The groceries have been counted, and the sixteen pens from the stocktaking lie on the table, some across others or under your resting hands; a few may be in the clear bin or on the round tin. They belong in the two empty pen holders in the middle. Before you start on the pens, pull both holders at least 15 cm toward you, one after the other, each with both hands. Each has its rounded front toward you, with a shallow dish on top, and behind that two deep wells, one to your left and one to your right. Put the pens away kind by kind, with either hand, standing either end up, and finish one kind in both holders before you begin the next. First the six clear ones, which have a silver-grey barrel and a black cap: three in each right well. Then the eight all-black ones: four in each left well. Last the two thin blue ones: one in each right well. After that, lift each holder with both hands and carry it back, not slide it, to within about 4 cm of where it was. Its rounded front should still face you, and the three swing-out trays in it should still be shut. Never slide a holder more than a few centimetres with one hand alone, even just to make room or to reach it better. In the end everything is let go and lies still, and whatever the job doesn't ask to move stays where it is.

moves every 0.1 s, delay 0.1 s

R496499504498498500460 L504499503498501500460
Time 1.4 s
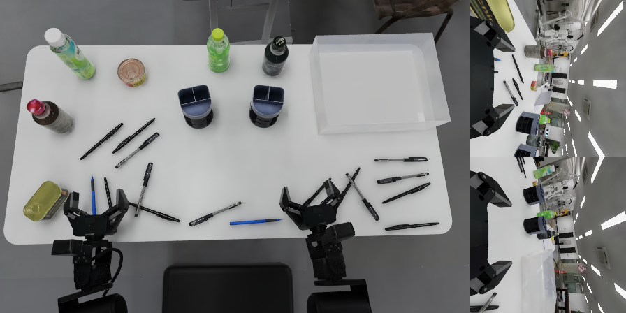C577 R547691282481513597598512518107e562647151 L419691277495504600599491506107e442650151

R492498508496497500460 L508498507497502499460
R484492516494494500460e524501508 L513495511496503499460e481497497
R479491522492492499460e532502514 L514495512494503499460e474497498
R476488524492490498460 L520494514494505499460
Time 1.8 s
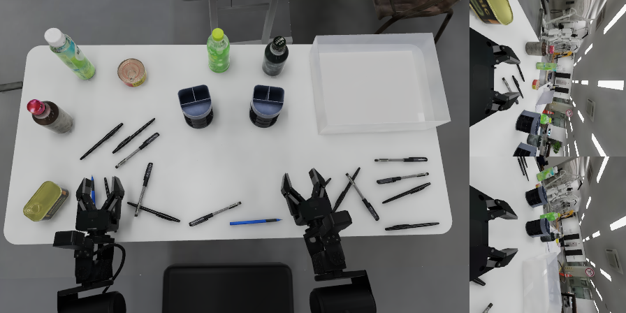C577 R543692286476522595597513522060e566647154 L422691280496510599599490505060e438650151

R475488524491491499472 L521494515493505498473
R477487524491491500488e524503531 L521493517493505498488e476497507
R477486525492491500500e527502537 L519490518494505498500e470497511
R478488525492491498500 L522492518493506499500
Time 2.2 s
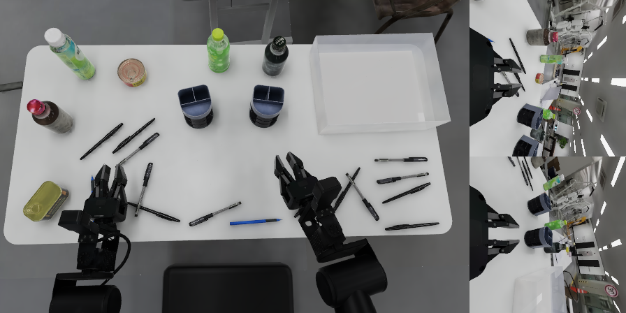C577 R533690294465536586593517531027e574648164 L430689286503521598599486500026e431649152

R476487526492491499500 L521492518493505498500
R477486526492491499500 L520490519494504498500
R477486526492492499500e509496550 L520490519494504498500e483499522
R476487528491492500500e508492554 L521490520494505498500e482499525
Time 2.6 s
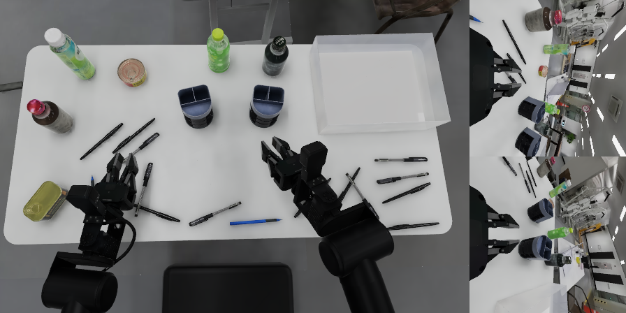C577 R523687303455549575589521540027e577649180 L438688293510532594598483496026e426649157

R477489529491491499500 L521491520493506499500
R487490520496495499500 L513492513497503499500
R485490519497496500500 L516489516498502499500
R479496519494495500500 L523493520494503498500
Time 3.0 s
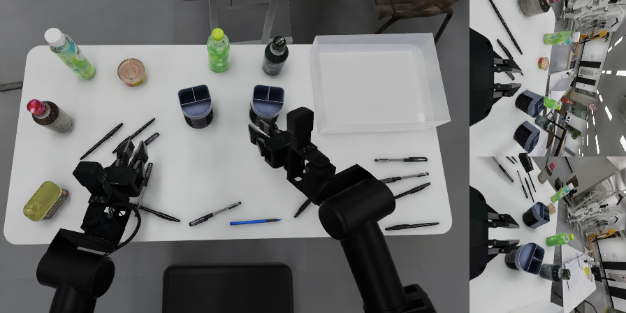C577 R516684311449557565585524546027e577646198 L444686299516539591598480492026e422649166

R476489525495495500500e493484544 L527488525494504498500e501501535
R484490518497497500500e500486531 L517490518497502499500e497499525
R490496514498497499500 L513493515498502499500
R490500512497497499500 L514496513497502499500
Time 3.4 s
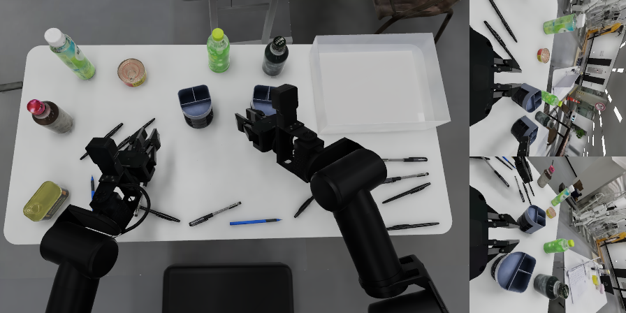C577 R508681317446560558583528549027e574642210 L452683306520545587597477490026e422649175

R488498512497497499500 L514493514498502499500
R489497511498498500500 L512494511498502499500
R492498509498498500500e501489516 L509496509
R493499506e504489514 L508497507498501499500
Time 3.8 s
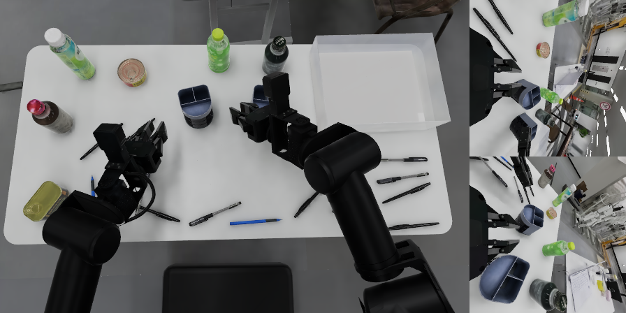C577 R503682322444564553581529551027e571638218 L456682311523548584596476488026e423649182

R498499507499499499500 L508498506e495496511
R497500506 L506497506e494496511
R496499506499499500500 L505498506499501501500
R493499504499498500500 L506498505
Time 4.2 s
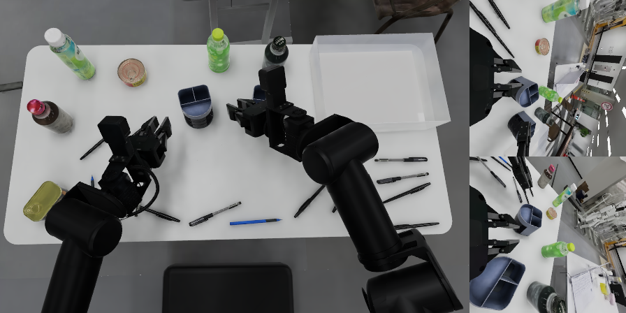C577 R502682324444565551581530551027e571634222 L459682313524550583596475488026e422648186

R496499503 L504497505499501499500
R498499501e505494506 L503499502
Re506496504
R503501501
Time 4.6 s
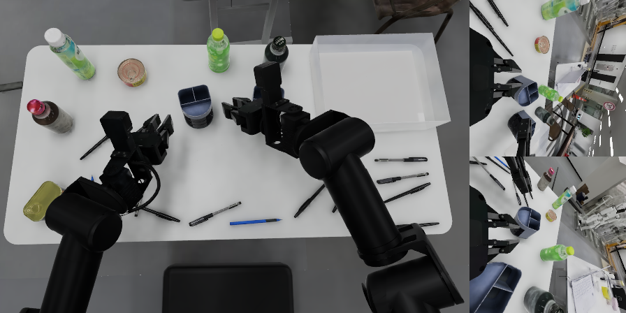C577 R500681325442565550579531552027e571633224 L460681314525551582596475487026e423648188

hold
hold
hold
hold
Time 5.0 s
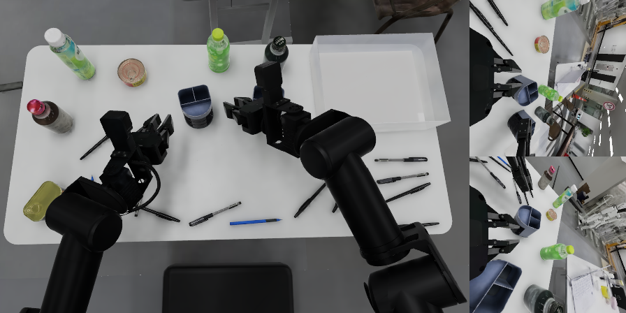C577 R500681325443565550580530552027e572632224 L460681314525551582596474487026e423648188

hold
hold
R498503505 L500503504
R496507509 L500507509
R490512515 L500513517
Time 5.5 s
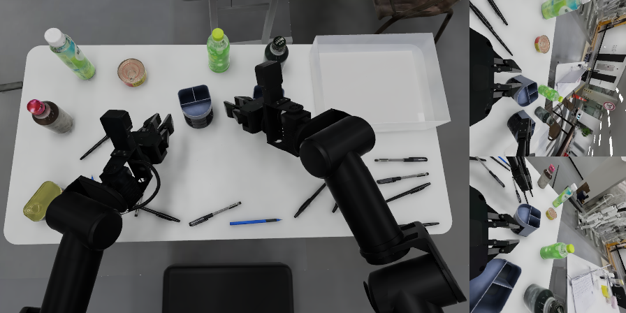C577 R501682326443565550580530552027e571632225 L460682315525551582596474487026e423648189

R487516520 L501517523
R486516520 L501517525
R485515520e474477523 L502515525
R485510514e479480519 L505510519e503493520
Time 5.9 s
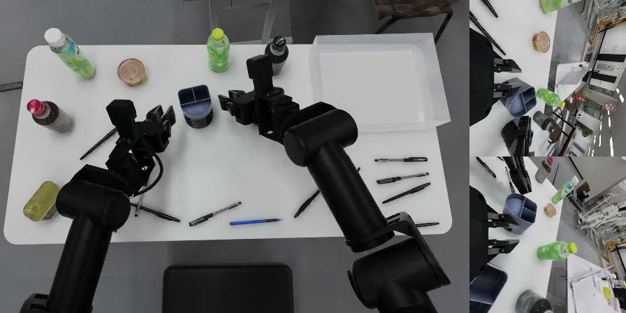C577 R497689333443565550580530552027e563628231 L460688323525551582596474487026e426647196

R489505509 L508506513e501494516
R487501502 L508502508
R486500498 L509501505
R488500498 L510499503
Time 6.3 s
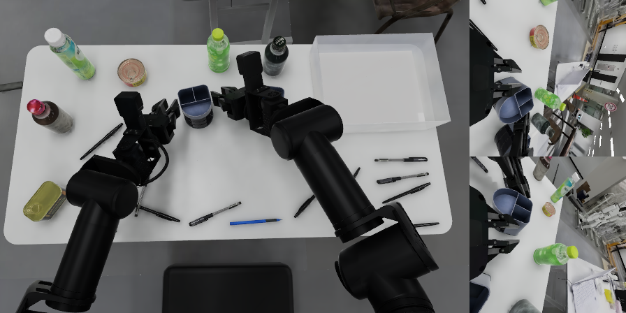C577 R492692336443565550580530552027e556622236 L463691329525551582596474487026e427644203

R489500497 L509500502
R489499494 L508499498e494498502
R489498491499500501500e508503498 L507499494e490498499
R488498478499501502500e520515488 L505499484501505500500
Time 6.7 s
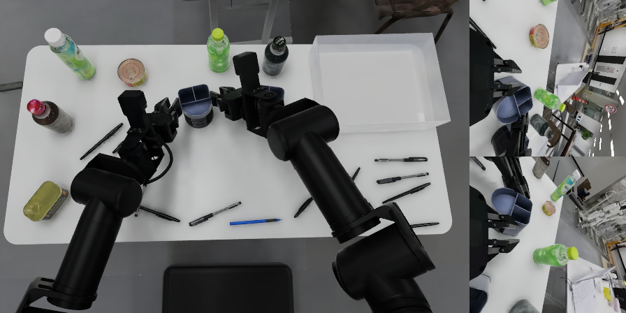C577 R491692337445566551581528551025e555622236 L463692330523552582596474489024e428644204

R488498468501501501500 L504498475501507500500
R486500460500503502500 L502500467500507499500
R486500458499503502500 L502500465500507499500
R487499471499501503500 L503500478500505499500
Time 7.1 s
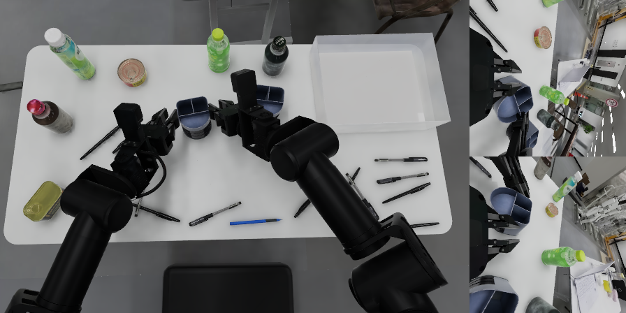C577 R490692326449566555585527545025e565631227 L462691320528551581595475482024e420644197

R487498471499501503500 L503500478500505499500
R487497465500503502500e515513479 L504499471500506499500
R486499472e513508486 L503501477499504499500
R487499471500501502500 L504501476499505499500
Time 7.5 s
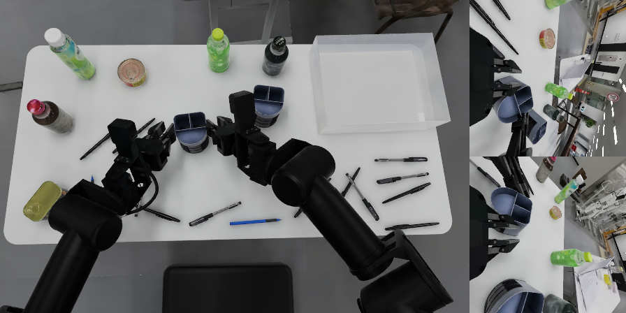C577 R489692315452566558587528540025e570637219 L461691312532551580594476477024e414644189

R487497465500503502500 L504499470500507499500
R486498471499501503500 L503501477500505499500
R487497471499501503500 L503500476500505498500
R487496465500503502500 L504499470500506498500
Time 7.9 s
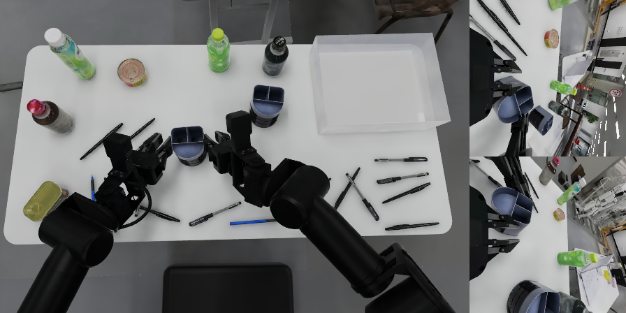C577 R488692306455566560589528536025e573641212 L460691303537551578593476472024e409643183

R487497472499501503500 L504501477499505499500
R487498473499501503500e506504487 L504501477499505499500
R488496469500502502500e506505483 L505498472500506498500
R487498471 L504500476499505499500
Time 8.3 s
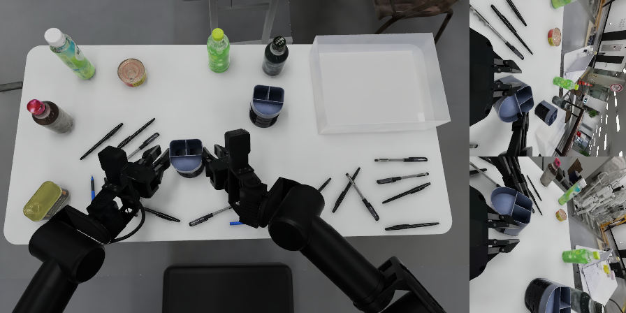C577 R487692296459566563591528530025e575643206 L459691295541551576591476467024e405641177

R488497481500500503500 L505500484499503499500
R493496490 L504499492
R496496493 L502499495
R502496496e510497502 L497498496
